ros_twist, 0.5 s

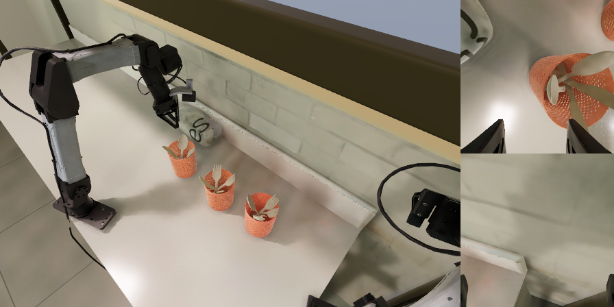R 189 -446 311, 83 0 -56, -2 -100 -3, 98. L 329 241 173, -6 -36 -93, -83 -50 25, 44. Camera -171 -170 713, 61 26 -75, 39 -92 0

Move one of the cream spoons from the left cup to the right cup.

right_twist: {linear: {x: 0.000, y: 0.000, z: 0.000}, angular: {x: 0.00, y: 0.00, z: 0.00}}
right_gripper: {position: 0.098}
left_twist: {linear: {x: 0.000, y: 0.003, z: 0.000}, angular: {x: -0.01, y: 0.00, z: 0.01}}
left_gripper: {position: 0.044}
